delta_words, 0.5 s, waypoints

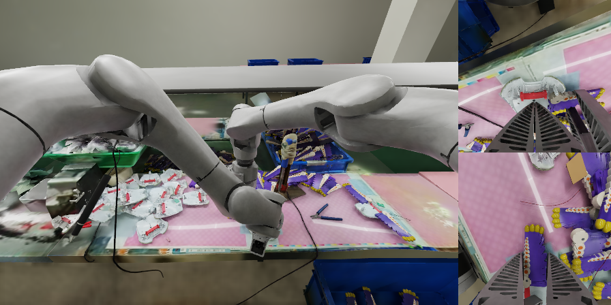R 45 594 470, 1 100 -8, 39 7 92, 46. L 121 586 436, 16 81 56, -93 -6 35, 0. Base. Camera 618, -1 54 84, 100 2 0

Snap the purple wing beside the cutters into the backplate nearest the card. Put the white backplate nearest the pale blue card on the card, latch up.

R right 1 up 1 away 1 tipaway 0 open 15 L left 2 down 4 near 3 tipnear 1
